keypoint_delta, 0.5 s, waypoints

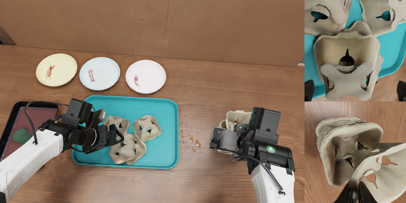R 290 660 227, 19 87 46, 11 -48 87, 8. L -126 747 239, 56 82 12, 82 -57 8, 86. Camera 847, 2 88 47, 100 -2 0

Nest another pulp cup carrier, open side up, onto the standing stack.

R496538496504499497503507484 L511527495499504499490504492
